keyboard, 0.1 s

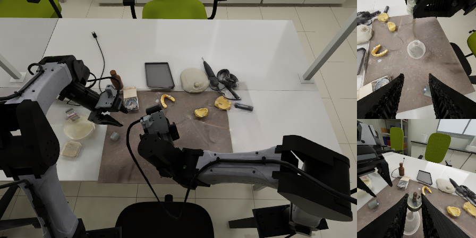R -75 562 307, -29 26 92, 94 -11 32, 27. L -189 615 331, 70 70 -16, -22 -1 -98, 51. Camera 714, 0 88 47, 100 0 0

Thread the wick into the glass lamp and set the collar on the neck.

R> x7 L> x1
